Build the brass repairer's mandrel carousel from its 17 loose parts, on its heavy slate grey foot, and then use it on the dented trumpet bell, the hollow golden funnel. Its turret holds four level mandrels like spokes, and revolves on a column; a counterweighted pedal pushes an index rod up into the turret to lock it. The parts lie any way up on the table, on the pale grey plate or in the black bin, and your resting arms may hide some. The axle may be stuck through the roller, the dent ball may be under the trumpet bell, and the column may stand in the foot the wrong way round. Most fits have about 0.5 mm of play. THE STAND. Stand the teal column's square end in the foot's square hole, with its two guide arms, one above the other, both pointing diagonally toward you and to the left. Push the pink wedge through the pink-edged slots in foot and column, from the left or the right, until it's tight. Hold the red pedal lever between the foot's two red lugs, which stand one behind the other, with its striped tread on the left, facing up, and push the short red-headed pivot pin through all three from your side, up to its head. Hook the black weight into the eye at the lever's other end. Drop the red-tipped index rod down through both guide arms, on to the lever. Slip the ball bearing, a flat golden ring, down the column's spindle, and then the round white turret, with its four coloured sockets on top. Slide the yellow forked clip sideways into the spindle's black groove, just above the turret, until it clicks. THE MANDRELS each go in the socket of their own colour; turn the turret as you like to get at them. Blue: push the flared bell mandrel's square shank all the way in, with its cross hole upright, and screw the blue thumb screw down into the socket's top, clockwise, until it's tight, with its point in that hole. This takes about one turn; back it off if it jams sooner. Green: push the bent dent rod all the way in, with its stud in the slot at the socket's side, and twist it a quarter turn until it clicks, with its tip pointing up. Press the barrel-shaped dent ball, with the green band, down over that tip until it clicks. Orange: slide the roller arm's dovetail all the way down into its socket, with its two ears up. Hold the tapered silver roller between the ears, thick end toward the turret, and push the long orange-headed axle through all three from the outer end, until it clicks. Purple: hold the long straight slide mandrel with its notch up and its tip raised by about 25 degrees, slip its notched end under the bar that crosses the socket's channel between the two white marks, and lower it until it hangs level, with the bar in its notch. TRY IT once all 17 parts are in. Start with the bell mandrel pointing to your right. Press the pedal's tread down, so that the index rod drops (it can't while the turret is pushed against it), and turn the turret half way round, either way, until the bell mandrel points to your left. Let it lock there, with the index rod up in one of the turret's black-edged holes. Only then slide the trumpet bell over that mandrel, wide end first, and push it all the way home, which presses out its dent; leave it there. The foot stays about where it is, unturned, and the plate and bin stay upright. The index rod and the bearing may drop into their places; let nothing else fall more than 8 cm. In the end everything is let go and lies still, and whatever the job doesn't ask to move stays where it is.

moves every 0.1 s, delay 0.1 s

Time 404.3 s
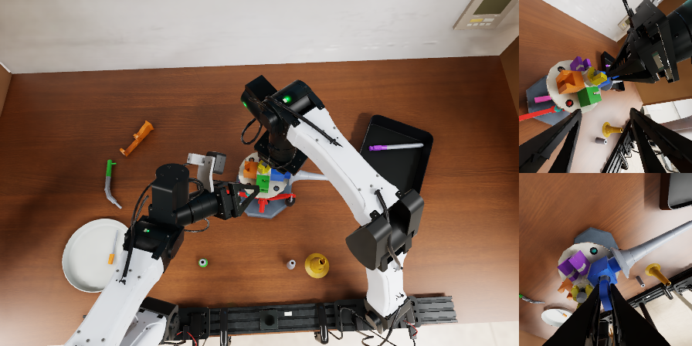C569 R515682318503600499577497436014 L499675304579541546559427465064

R501498501500546501500
R501498501501539501500
R501498501500534501500
R502497501500527500500
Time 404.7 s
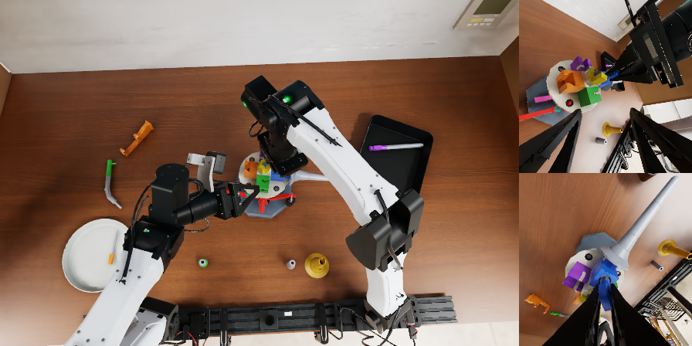C569 R514682319502600498544497410014 L499675304579541546559427465064

R502496500500521500500
R501496502501514501500
R501496502501508501500
R501496501501505500500
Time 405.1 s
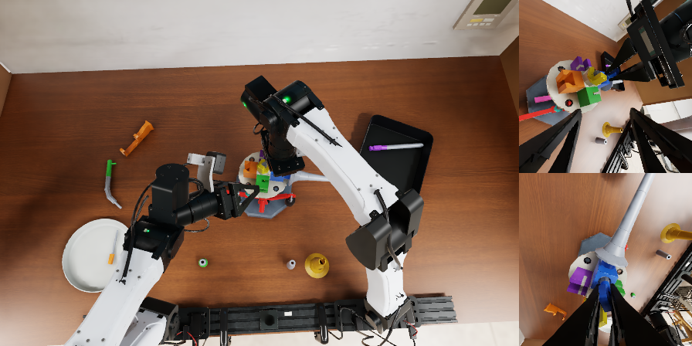C569 R514682319502600498526497404014 L499675304579541546559427465064

R502496501501503500500
R501496502
R501496502
R501497502
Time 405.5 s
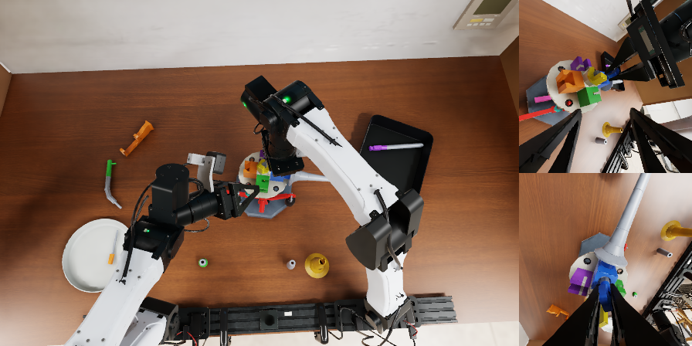C569 R514682319502600498524497403014 L499675304579541546559427465064

R501497502
R501497501
R501497501
R501497501
R501497501
R501497501
R500498501500500500520
R500499500500500500520
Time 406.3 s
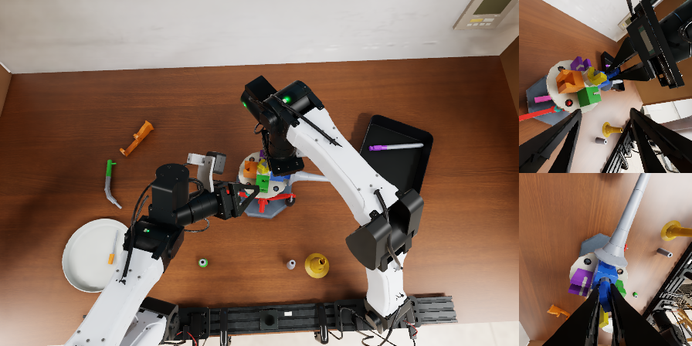C569 R514682319502600498523498403019 L499675304579541546559427465064

R500500500500490500510
R500502499500480500500
R500500500501460500500
R501498500501443499500
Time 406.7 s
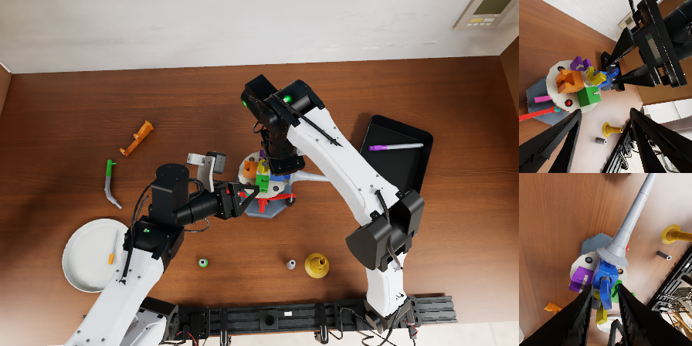C569 R514681319502600499532498405034 L499675304579541546559427465064

R501498500501431499500
R500498500501425499500
R500498500502422500500
R500498500502421500500
